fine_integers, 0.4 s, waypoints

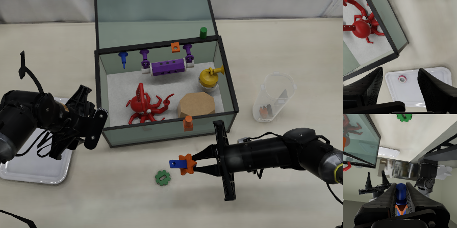R 174 -38 190, -1 91 -42, -98 -8 -17, 14. L 275 211 173, 24 -14 -96, -87 40 -28, 58. Camera 3 4 852, 40 1 -92, -2 -100 -1
17444,-3752,19039,-16302,13459,8710,1421,27520,21117,17286,-16099,25161,-3721,5784

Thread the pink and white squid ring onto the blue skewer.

17430,-3750,19064,-16292,13469,8722,0,30723,25605,13240,-18703,24518,-2265,5790
